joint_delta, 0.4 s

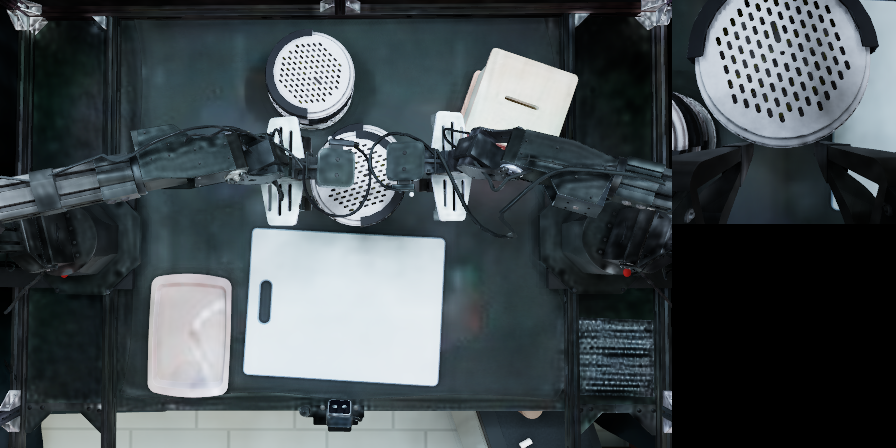R joints -20 -11 32 9 45 -25, 102 -119 141, 1 41 -91, -100 -1 -1, 6. L joints 16 4 15 -7 49 19, 95 47 138, -1 -38 -92, -100 1 0, 51. Camera 2 -5 867, 3 1 -100, 0 -100 -1

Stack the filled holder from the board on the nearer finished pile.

R468530515544455431499 L518532481476459536499
